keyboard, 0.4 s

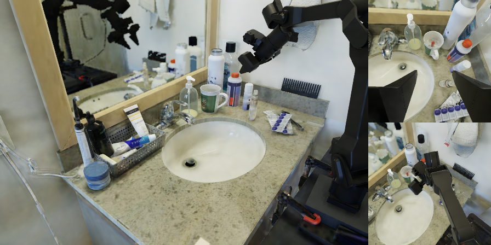R 224 283 864, -41 77 50, 70 -9 71, 59. Camera 524, -1 51 86, 100 1 0

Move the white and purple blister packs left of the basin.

> d14 f23 w2 k4 e8 j1
